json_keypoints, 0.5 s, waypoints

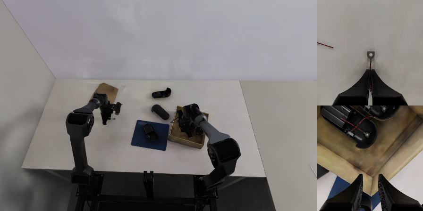R 286 -183 119, 8 5 -100, -94 -32 -9, 23. L 397 277 14, -2 0 -100, -100 -3 2, 1. Camera -166 -36 1053, 54 -1 -84, 2 -100 2
{"right": {"points": [276.7, -189.5, 238.6, 306.1, -176.1, 121.1, 265.9, -189.8, 117.2]}, "left": {"points": [398.6, 277.4, 134.0, 386.3, 276.9, 14.2, 406.9, 277.5, 13.8]}}

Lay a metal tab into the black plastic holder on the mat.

{"right": {"points": [276.5, -189.2, 238.8, 306.3, -175.7, 121.3, 265.3, -189.7, 117.3]}, "left": {"points": [393.1, 262.7, 175.7, 380.8, 262.2, 56.0, 400.8, 262.8, 55.6]}}
